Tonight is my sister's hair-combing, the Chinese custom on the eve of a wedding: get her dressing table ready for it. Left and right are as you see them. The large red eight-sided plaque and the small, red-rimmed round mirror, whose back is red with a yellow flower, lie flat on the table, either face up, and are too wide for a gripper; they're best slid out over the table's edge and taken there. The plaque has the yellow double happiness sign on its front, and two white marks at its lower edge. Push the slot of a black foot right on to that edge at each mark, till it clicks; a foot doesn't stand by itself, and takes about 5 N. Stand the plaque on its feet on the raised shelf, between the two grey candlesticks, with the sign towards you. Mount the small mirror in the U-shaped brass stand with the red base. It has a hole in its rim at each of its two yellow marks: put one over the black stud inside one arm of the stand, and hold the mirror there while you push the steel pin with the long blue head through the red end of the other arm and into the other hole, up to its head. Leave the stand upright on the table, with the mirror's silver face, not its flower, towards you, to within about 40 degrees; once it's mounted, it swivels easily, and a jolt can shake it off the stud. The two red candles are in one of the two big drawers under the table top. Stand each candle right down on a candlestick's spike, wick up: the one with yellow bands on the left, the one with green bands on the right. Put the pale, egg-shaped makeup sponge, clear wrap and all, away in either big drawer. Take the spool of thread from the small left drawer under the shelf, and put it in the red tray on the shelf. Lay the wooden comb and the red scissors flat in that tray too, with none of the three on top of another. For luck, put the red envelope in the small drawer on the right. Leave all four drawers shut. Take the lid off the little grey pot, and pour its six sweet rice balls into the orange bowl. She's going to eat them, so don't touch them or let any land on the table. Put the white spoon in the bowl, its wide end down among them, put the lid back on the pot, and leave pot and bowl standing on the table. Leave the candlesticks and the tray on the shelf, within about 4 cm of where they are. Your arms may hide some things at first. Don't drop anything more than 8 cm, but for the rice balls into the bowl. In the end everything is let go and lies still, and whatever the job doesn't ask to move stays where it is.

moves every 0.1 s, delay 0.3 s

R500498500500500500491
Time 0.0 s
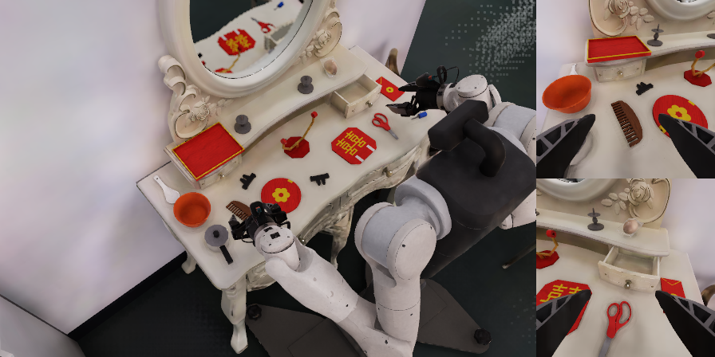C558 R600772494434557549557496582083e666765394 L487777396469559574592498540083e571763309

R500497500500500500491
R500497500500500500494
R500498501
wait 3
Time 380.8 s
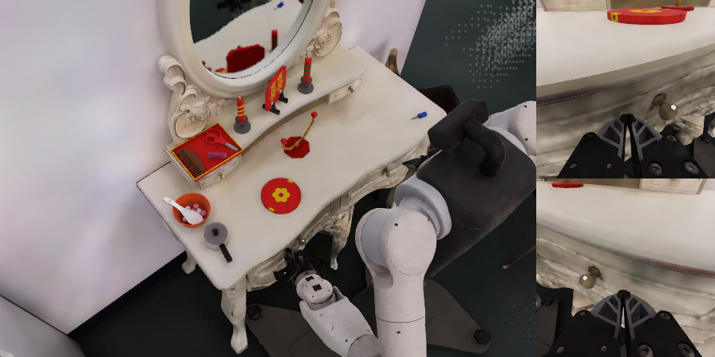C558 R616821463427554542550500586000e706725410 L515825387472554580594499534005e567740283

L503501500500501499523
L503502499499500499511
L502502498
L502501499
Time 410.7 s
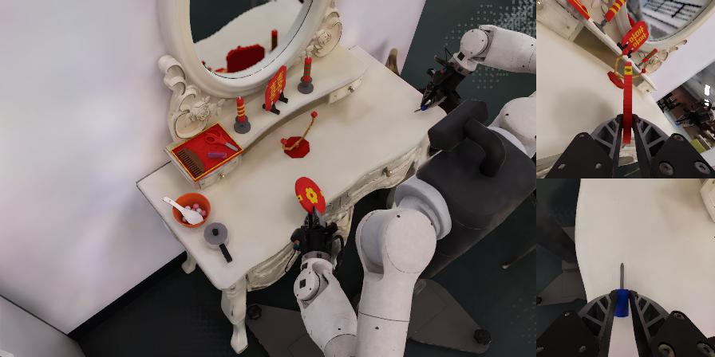C558 R632793503456587477454500589015e692702454 L533788405505519598573432509009e546729279

L494468523504517540492e461480514
L499463525507517539492e463479516
L505460525510517538492e466478518
L512457524512518536492e468477519
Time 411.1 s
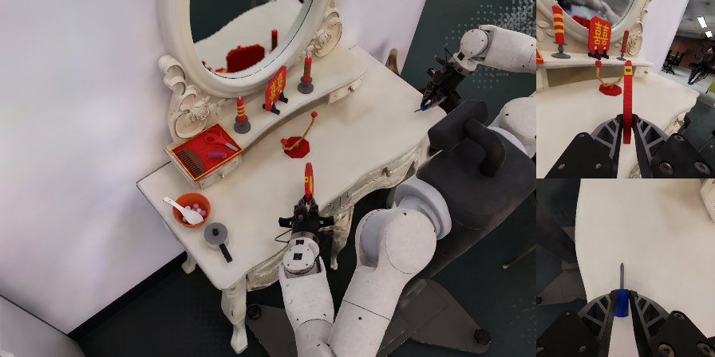C558 R632793503456587477454500589015e692702454 L529780412515528595598485488009e529722283

L519457522513518533492e472477520
L525458519514517529492e475478520
L529461515514517525492e478479520
L532464511514517522492e482480519
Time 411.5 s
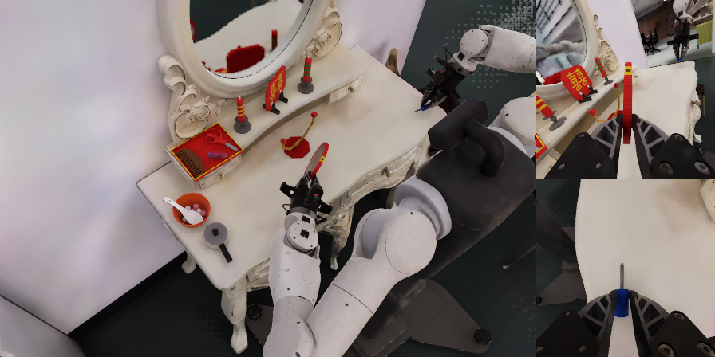C558 R632793503456587477454500589015e692702454 L532764421525526593585540466009e515712290

L531469507513515519492e485483517
L530475503511514515492e489486515
L526481501509511511492e491488513
L518485501507508508492e493490510
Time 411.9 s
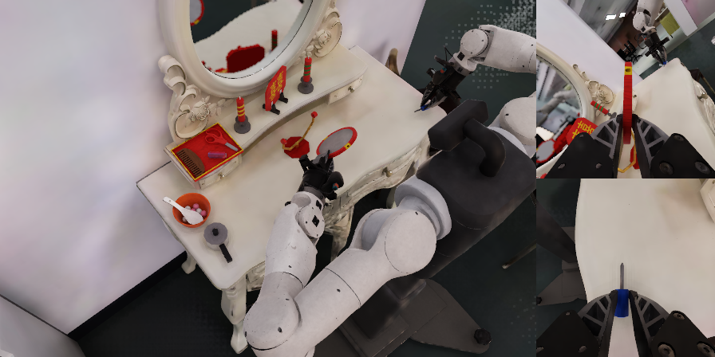C558 R632793503456587477454500589015e692702454 L542750427537520591558571460009e507705297

L511491500504505505492e497495505
L505496500502502502492e499498502
L502498500
hold
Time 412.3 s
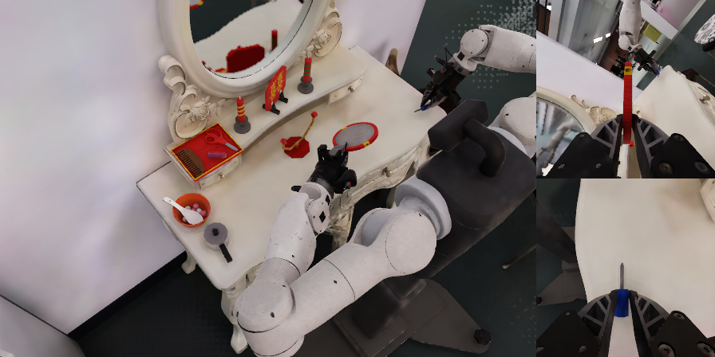C558 R632793503456587477454500589015e692702454 L552742428548517586537585463009e503700302

hold
hold
L498502501500500501492e499499501
L492509503500500506492e497495506
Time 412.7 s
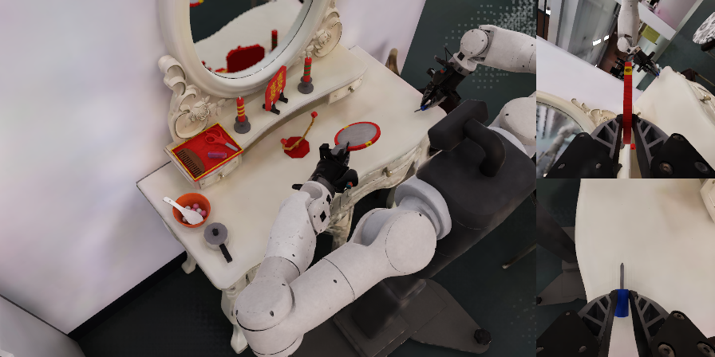C558 R632793503456587477454500589015e692702454 L553742428549517585535586463009e503699303

L483519506500501514492e493489513
L474526509501502520492e490483520
L466529512502503526492e488479528
L461531515503505530492e488475534
L458528519505509534492e488473541
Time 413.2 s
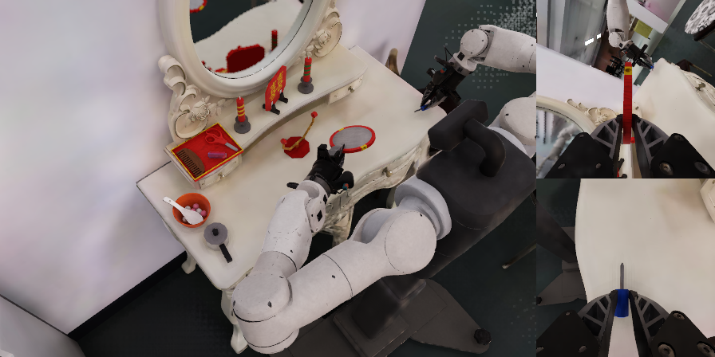C558 R632793503456587477454500589015e692702454 L549747429548523585523590463009e501696307

L458524522507513537492e491473547
L461518526509517539492e495473551
L468513529510521539492e499474555
L475509532510525538492e504475558
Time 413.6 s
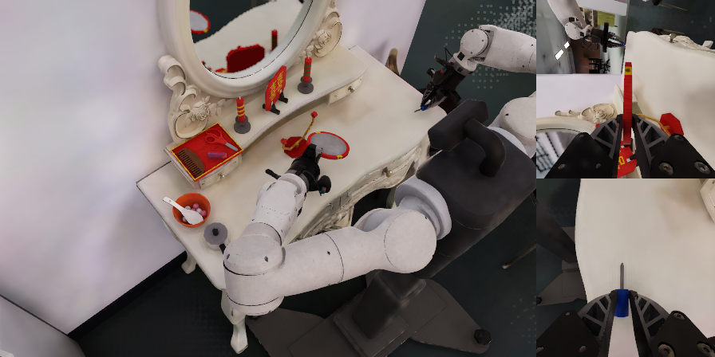C558 R632793503456587477454500589015e692702454 L534759435543539581476592469009e496686322

L484506532510529537492e509478558
L492504532510532535492e514481557
L499503529509533532492e518485555
L504504527507533529492e521488552
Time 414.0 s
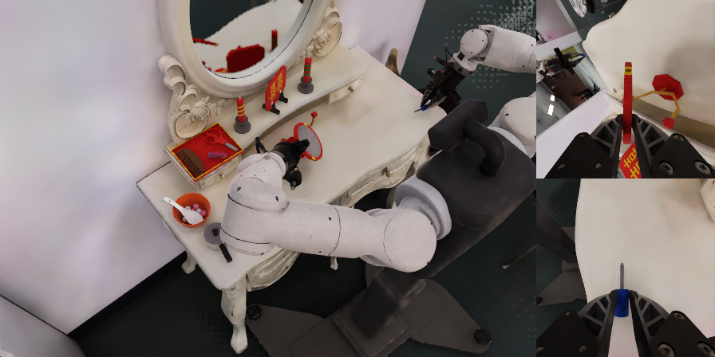C558 R632793503456587477454500589015e692702454 L524764445543551574429570493009e495676341

L507504523505533526492e523491547
L508504520504530523492e523494541
L507504516503526520492e522496534
L507504512501522516492e519497527
